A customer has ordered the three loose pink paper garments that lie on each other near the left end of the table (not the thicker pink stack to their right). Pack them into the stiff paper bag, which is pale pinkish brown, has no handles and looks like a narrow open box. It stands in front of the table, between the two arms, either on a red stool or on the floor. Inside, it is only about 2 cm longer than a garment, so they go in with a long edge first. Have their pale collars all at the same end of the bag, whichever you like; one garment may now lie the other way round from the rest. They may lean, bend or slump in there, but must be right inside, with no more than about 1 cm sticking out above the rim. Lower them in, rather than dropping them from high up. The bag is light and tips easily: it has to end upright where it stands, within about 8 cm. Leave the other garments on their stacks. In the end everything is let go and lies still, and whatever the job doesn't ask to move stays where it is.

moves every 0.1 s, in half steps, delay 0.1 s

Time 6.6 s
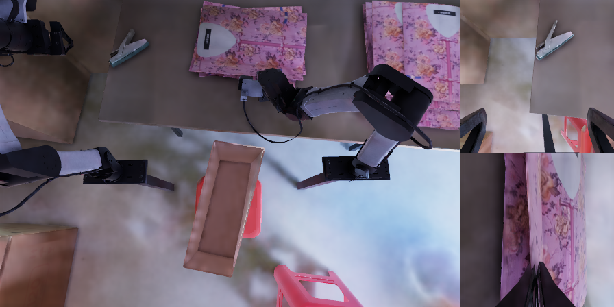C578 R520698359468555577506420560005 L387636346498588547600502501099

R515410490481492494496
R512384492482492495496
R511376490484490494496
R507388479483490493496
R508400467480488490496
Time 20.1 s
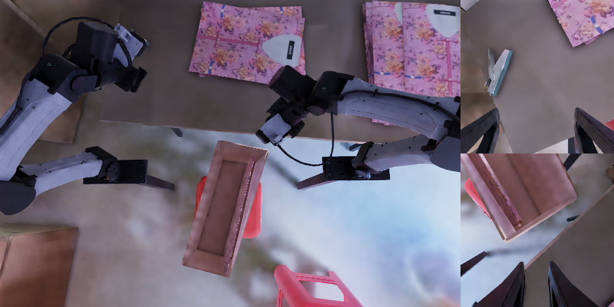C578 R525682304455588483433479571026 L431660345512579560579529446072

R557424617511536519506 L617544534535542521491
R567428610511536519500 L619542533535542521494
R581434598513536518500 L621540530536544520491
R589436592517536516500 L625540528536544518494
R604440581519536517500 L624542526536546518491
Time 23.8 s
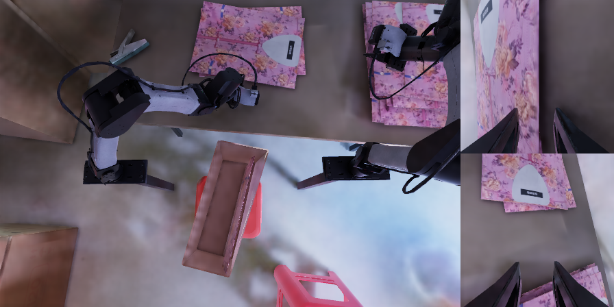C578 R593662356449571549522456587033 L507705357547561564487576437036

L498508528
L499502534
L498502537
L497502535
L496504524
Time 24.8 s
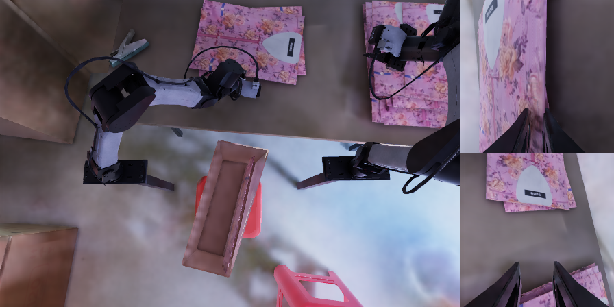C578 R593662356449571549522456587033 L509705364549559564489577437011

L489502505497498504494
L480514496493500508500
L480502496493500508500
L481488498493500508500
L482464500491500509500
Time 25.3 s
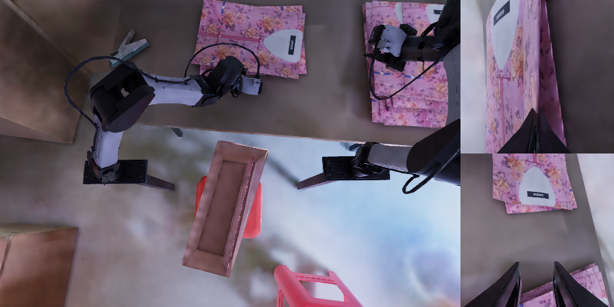C578 R593662356449571549522456587033 L510702366550557566490579439002

L481442502491502509499
L481406502490504507499
L484374503492504506499
L486352503493504504499
L486344498493506504499
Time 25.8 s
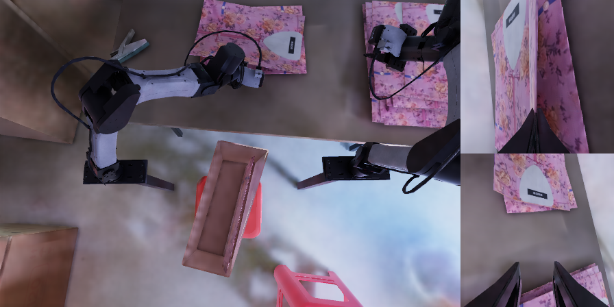C578 R593662356449571549522456587033 L510690367549561562487576436002

L481358480490508507499
L477374467486508509499
L474386442484512512499
L474388424480516514499
L474388401477520513499
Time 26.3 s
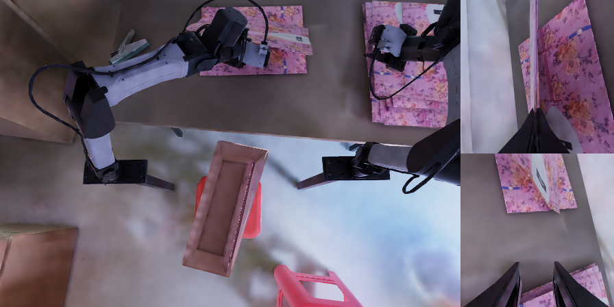C578 R593662356449571549522456587033 L512663366552563558484574434002

L478388382477524513499
L473392371476524514499
L469398368476522514500
L466410381476518514500
L464430393477516516500
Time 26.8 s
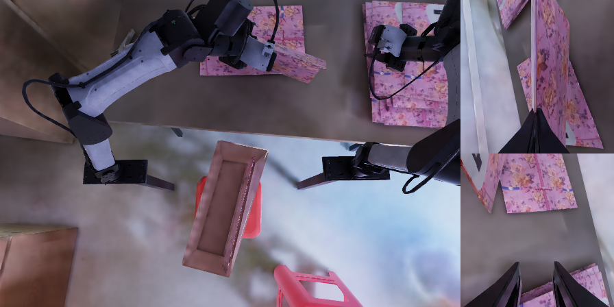C578 R593662356449571549522456587033 L514639346558569544471567432002

L465466419477510518500
L468504440479506521500
L471534463480502523500
L475538476485500519500
L480526485489498514500
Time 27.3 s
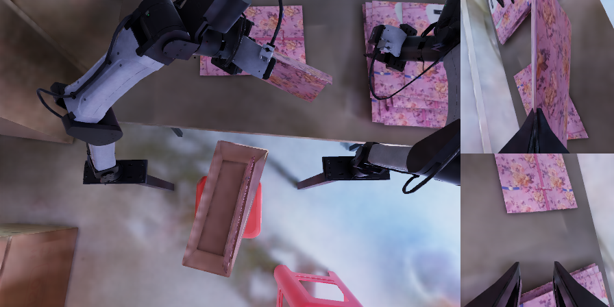C578 R593662356449571549522456587033 L512628334559573535464562430002

L484514490493498508500
L488510493494498505500
L489510492495498504500
L490508494495500504500
L493506495
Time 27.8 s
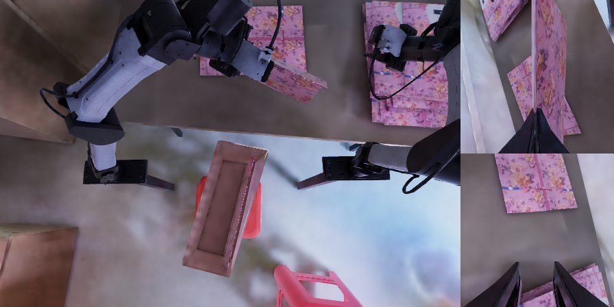C578 R593662356449571549522456587033 L511630333556576533462559428002

L494502496
hold
hold
L498496501
L500496500
L500496500
L498496501
L499496503
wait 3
L493494481499510498500
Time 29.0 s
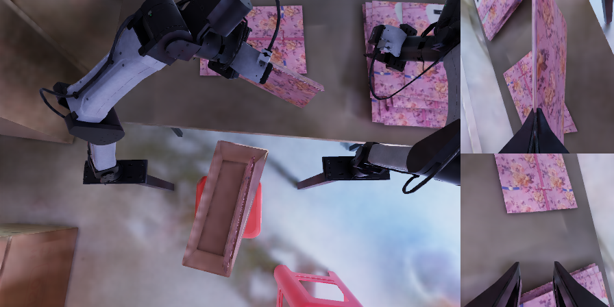C578 R593662356449571549522456587033 L510631333555578531461557427001

L485490460498520496500
L472480429497538495500
L466462408497552490500
L464454390498562487500
L467460382498566487500
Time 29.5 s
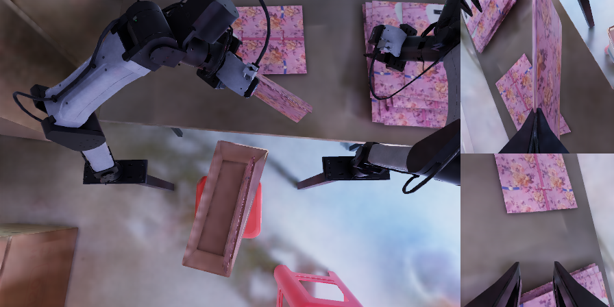C578 R593662356449571549522456587033 L504630323558579519450554432001

L466474379496568491500
L464484380495570494500
L459492380493570495500
L451498377492570497500
L444502371492570497500
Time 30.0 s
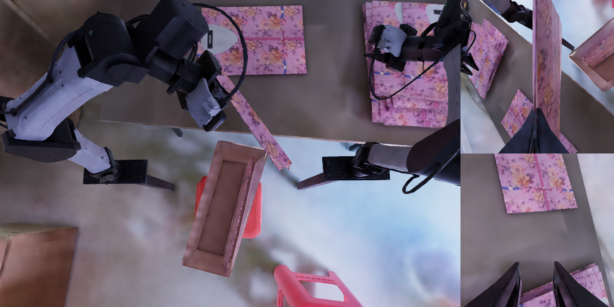C578 R593662356449571549522456587033 L497625302566575493431556455001

L440504371492570497500
L435508371492570497500
L432510373490570498500
L430514374490570498500
L428516375490570498500
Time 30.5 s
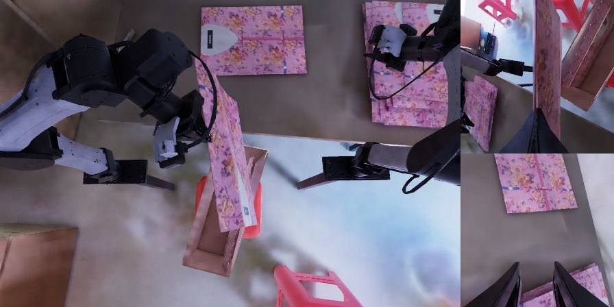C578 R593662356449571549522456587033 L487625279558573464419557485001

L431516387490562498500
L438514399488556499500
L449510423491544500500
L460508441492534502500
L473504462493522504500
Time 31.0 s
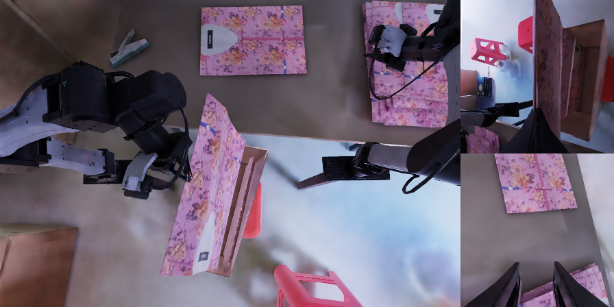C578 R593662356449571549522456587033 L477628260544570444420559511001

L480504477493514504500
L484504486494508505500
L485504487494506505500
L485502487494506505500
L486502489494506505500
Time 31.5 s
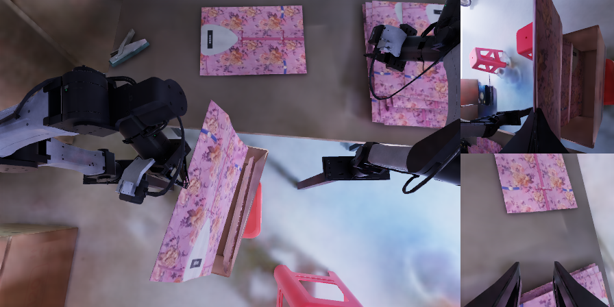C578 R593662356449571549522456587033 L475628258542569441421560515001

L487502491495504504500
L490502494
L494502496
hold
hold
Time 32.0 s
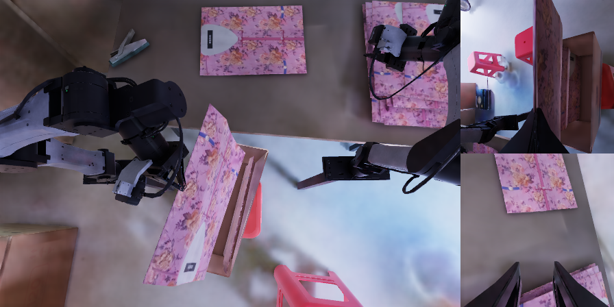C578 R593662356449571549522456587033 L474628257539569439420559515001

hold
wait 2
L498510501
L495522503
L494538505
L495546509501502497500
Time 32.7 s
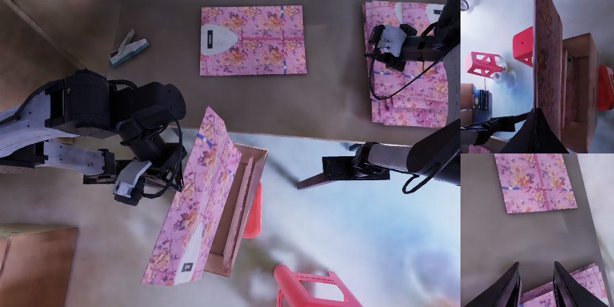C578 R593662356449571549522456587033 L472631256537569438419557515001

L502548513
L507548514502502495500
L517546521503500496500
L522544523503500496500
L526546525504500498500
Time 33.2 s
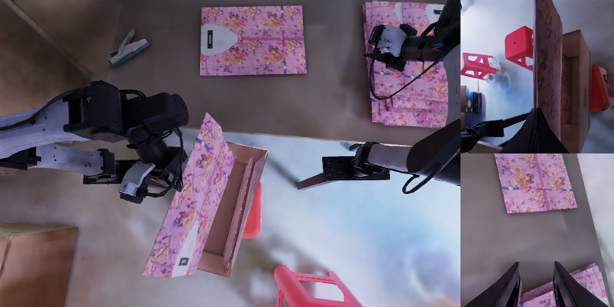C578 R593662356449571549522456587033 L470642257534570438418555517001

L526550525503500501500
L526556512507502505500
L522560500510502506500
L521568488516500510500
L523576482520498513500
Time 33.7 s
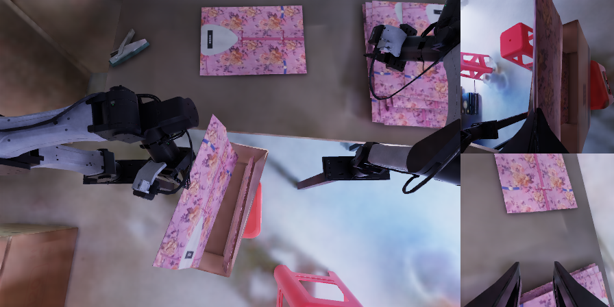C578 R593662356449571549522456587033 L472651258532572438417553519001

L525586479523494515500
L527594478525492519500
L529602482528490520500
L533604486528490520500
L536614496523488520500
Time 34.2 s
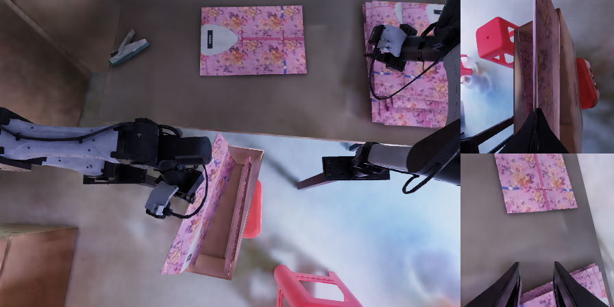C578 R593662356449571549522456587033 L473667250521581446413541528001

L538622501519488517500
L539628508517490516500
L539628508515492517500
L541626507514494515500
L538628506514494515500
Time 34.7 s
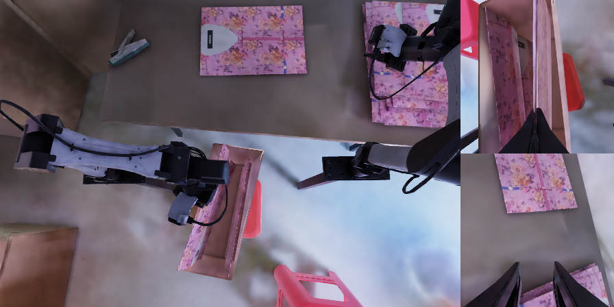C578 R593662356449571549522456587033 L477690248509588453408525529001

L529610506512494510500
L522590509511494504500
L516568510509496500500
L516556510508496498500
L515546508508496498500
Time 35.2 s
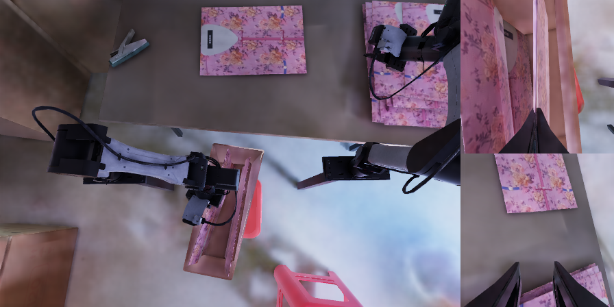C578 R593662356449571549522456587033 L480707247504589455406519529001

L513538509507496501500
L509528509507496501517
L507524510508496503517
L503520512508496503512
L501520511507496505500
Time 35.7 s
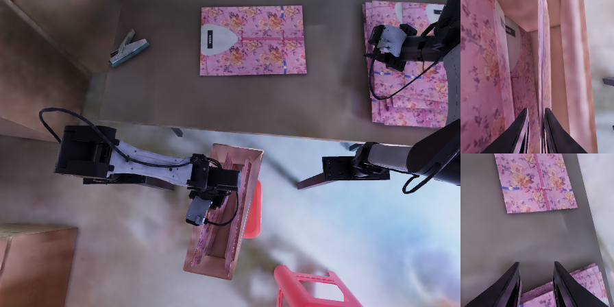C578 R593662356449571549522456587033 L482710247506589455407521529017

L501520511507496505500
L499520512507496505500
L501518511506498504500
L502510508
L503504505
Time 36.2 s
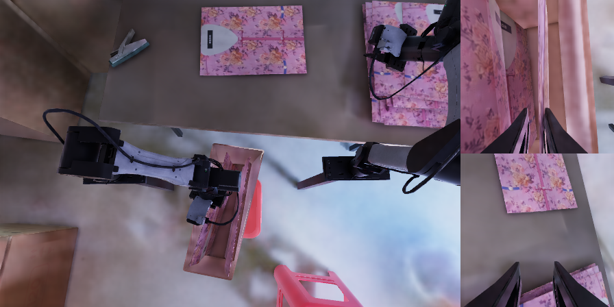C578 R593662356449571549522456587033 L481713248504590457406518529017

L504500503
hold
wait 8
L502478499
L502458499
L500426500
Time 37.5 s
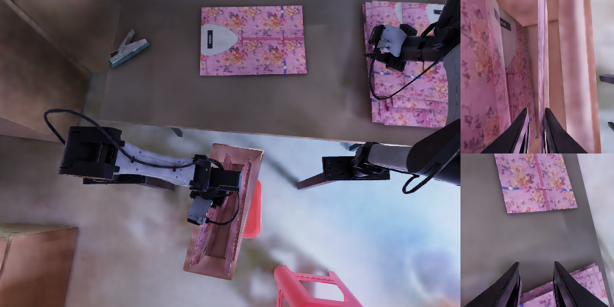C578 R593662356449571549522456587033 L482712248504591458406518529017

L496398500
L490382507
L484382517
L468404558499480503500
L459424598497462504500
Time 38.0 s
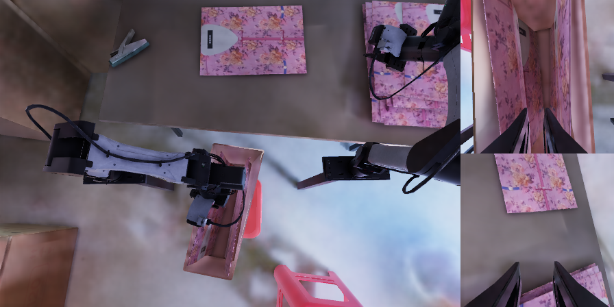C578 R593662356449571549522456587033 L485695249508590458406521528017

L453438632497450504506
L452450639496446502506
L451460637495446503506
L451464633492448502500
R479510502503500496500 L454462629491448500505
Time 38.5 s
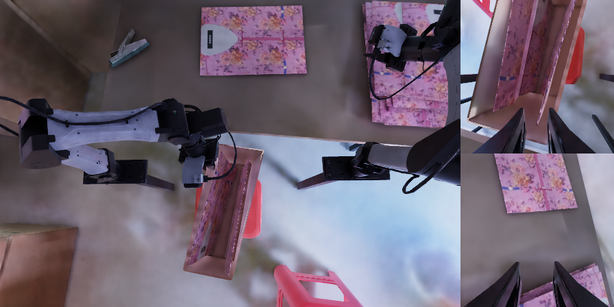C578 R593662356449571549522456587033 L481683279525590464403524493025

R456520501506500495500 L456458624492450497500
R421534503513500489500 L455454618492450493505
R401538511520502486500 L456446615493450490500
R394540520524506486500 L444446605494450487500
R400538533528512484500 L436448598496450487500
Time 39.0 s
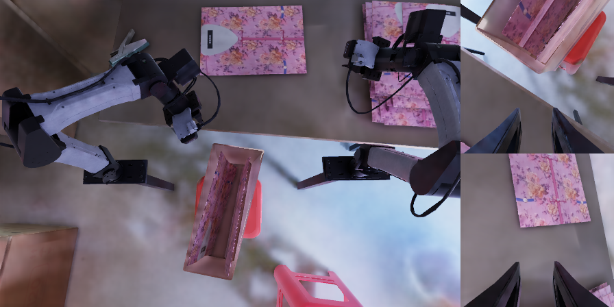C578 R577670351448572546514454588033 L472678309538589475414524455032

R403532543531516485500 L424454586497450486500
R400528546533518486500 L418458578500450487500
R399526549537518489500 L409464569500448487500
R397530550535518490500 L398474561497448486500
R395528549536518491500 L389482554497448486500
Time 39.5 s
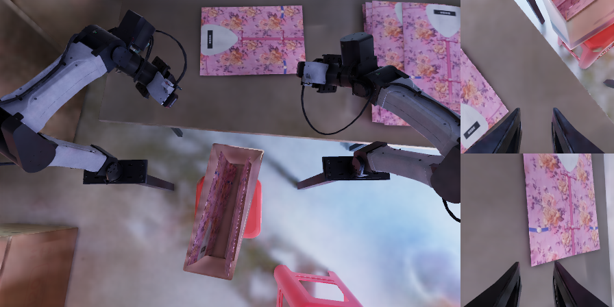C578 R553682350454573551504445583033 L455671331551586494439531427032

R390522549539518492500 L387486551497450486500
R387518546539518494500 L388486548499452485500
R384516545540516496500 L389486547501452484500
R392502548538516500500 L402486541502458486500
R396486551538514506500 L416486534502464486500
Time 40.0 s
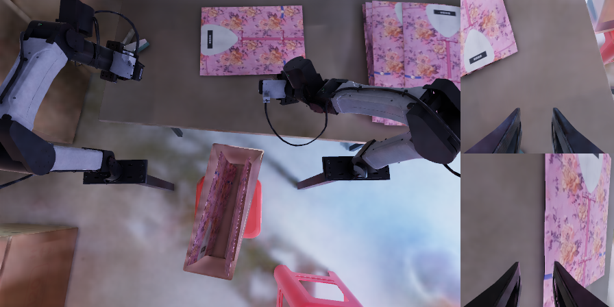C578 R531697350462572558495436577033 L429668346554583516475534409032

R416472547535514508500 L443488525503476488500
R432474540529512508500 L461488521504482489500
R458472534524512508500 L486490511505492491500
R474472528518510509500 L499488507505498493500
R483472524515508508500 L506486504505502493500
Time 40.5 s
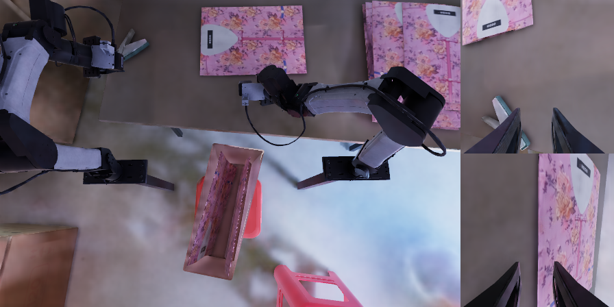C578 R519699354465566566495428569033 L417668351553581525492534406032

R484474521512506507500 L505488502504502494500
R485476519512506507500 L505488502505502496500
R485476519512506505500 L505488502505502496500
R486480516510504506500 L504490500
R487486511506504504500 L503492501
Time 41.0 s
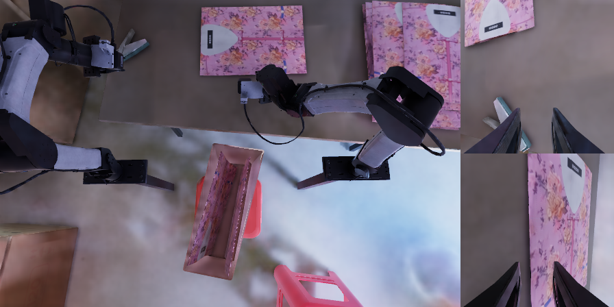C578 R518697355465562570498425566033 L418667351554580525493535406032

R495494504 L500492500
L500494500
L500496500
hold
hold
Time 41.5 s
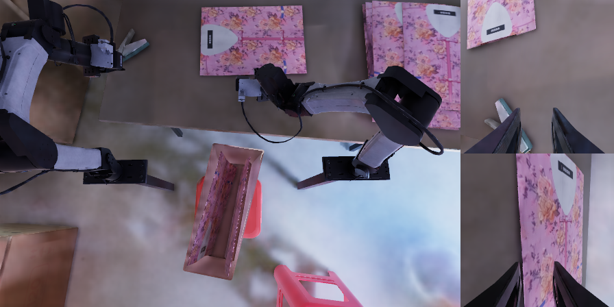C578 R517696357465560572500423564033 L418667351555579526493536407032

hold
hold
hold
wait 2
R504518509
R508534521
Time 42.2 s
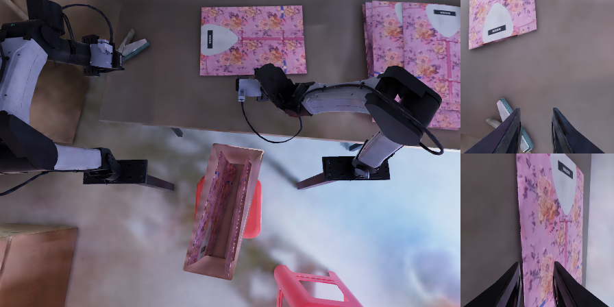C578 R517696357465560572500423564033 L418666351555579527493536407032

R510546531500498500500
R512546534
R510534529502494504500
R502524519502494504500
R501520511501492502500
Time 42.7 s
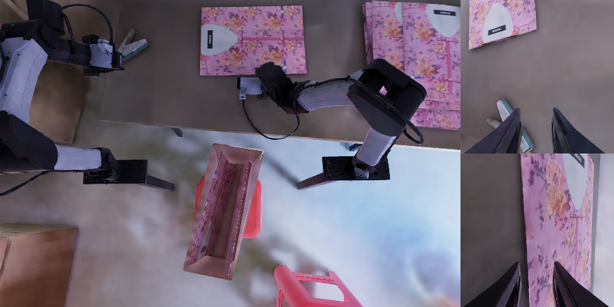C578 R519704362466561572501424565033 L418666351555579527493536407032

R500520509503494501500
R503520510
R503520512
R503514516
R504510522
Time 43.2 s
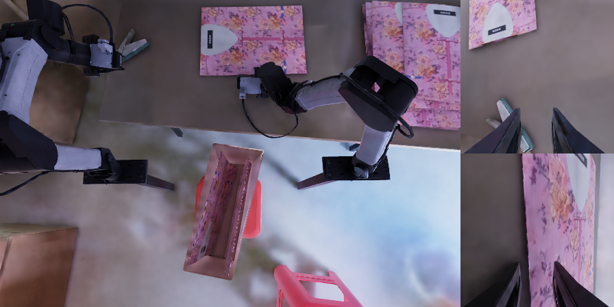C578 R518706364465559572501423564033 L418666351555579527493536407032

R505510524
R504510522496496497500
R504512513496494497500
R504512507496494495500
R504510503497494495481
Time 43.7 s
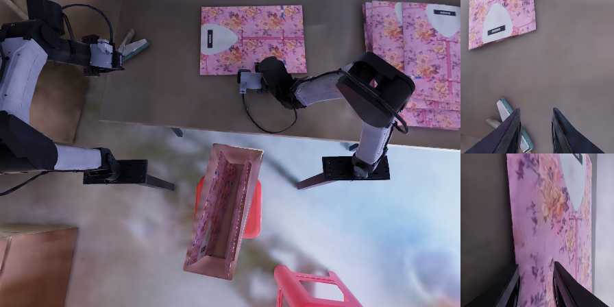C578 R518706368464558573502423563033 L418666351555579527493536407032

R504508505497496495481
R504510505498496496476
R504510507498498496485
R504506505496498497495
R508510498494498496500
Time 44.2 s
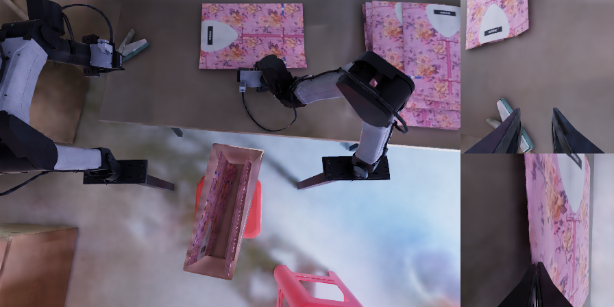C578 R518705370464557574501421562003 L418666351555579527493536407032

R508496498494498496500
R509482500494498496500
R510458502492496497499
R510434502492496497499
R508392503492494497499
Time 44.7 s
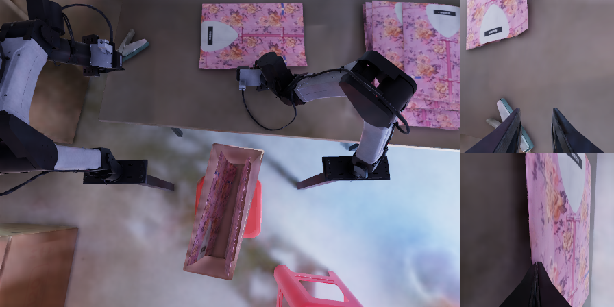C578 R518704370465560572500423564002 L418666351555579527493536407032

R503360505493494499499
R503346501491492500499
R508352494489492496499
R507374470483490493499
R508392452479488488499
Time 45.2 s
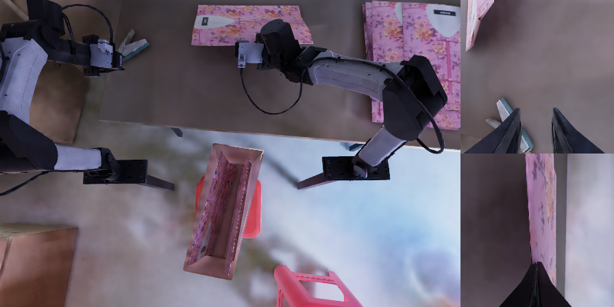C578 R516675374462559571501424565002 L418666351555579526493536407032

R501400424472484487499
R496400404468482489499
R485400378466482490499
R486404362464482491499
R490410356463484489499
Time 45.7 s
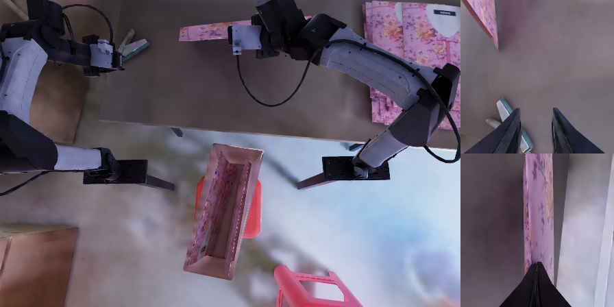C578 R510652363458569560493432573002 L418666351555579526493536407032

R493416359462484490499
R499436374463488487499
R499464389463490483499
R509496413467492478499
R513508431472494480499
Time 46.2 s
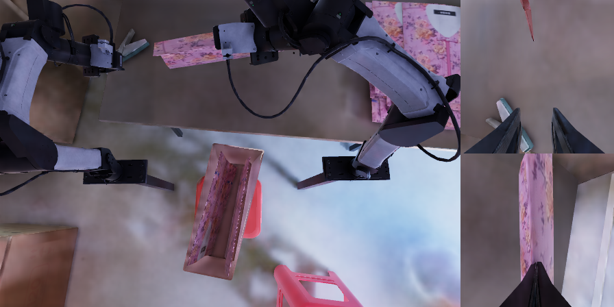C578 R502629340451575545486442581002 L418666351555579527493536407032

R523518456481498483499
R522516472485498487499
R516514483489498492499
R510510488493498495499
R506508490494498496499
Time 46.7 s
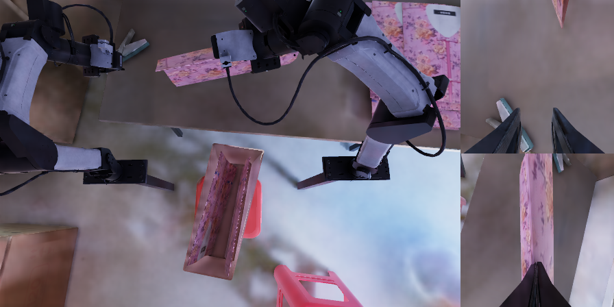C578 R504629334456581538481450585002 L418666351555579527493536407032

R505506491495498498499
R502504495
R500502496
hold
hold
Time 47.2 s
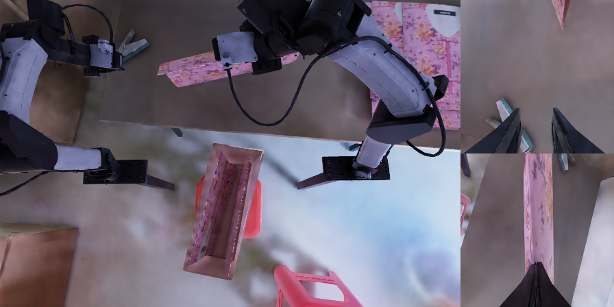C578 R504630333457583536480452586001 L418666351555579527493536407032

hold
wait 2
R501496475498490501499
R501492448498480501499
R504486403495462503499
R508476365494448505499
